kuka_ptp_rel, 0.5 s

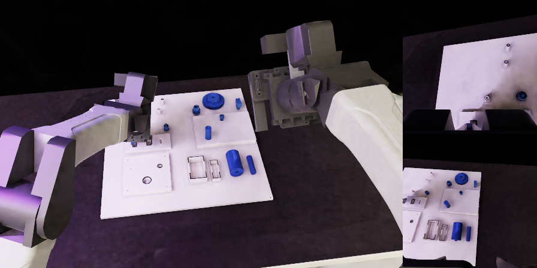R joints -1 72 70 -43 -1 1, 328 -249 223, 71 1 -70, -1 -100 -2, 73. L joints -29 132 101 -17 -24 -9, 522 31 45, 74 5 -67, -10 -98 -19, 6. Camera -128 -10 731, 67 -14 -73, -21 -98 -1

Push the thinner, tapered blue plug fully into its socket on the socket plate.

L: PTP_REL {A1 -0.06, A2 0.54, A3 -0.60, A4 1.11, A5 -0.04, A6 -0.05}
L: GRIP(0.0)
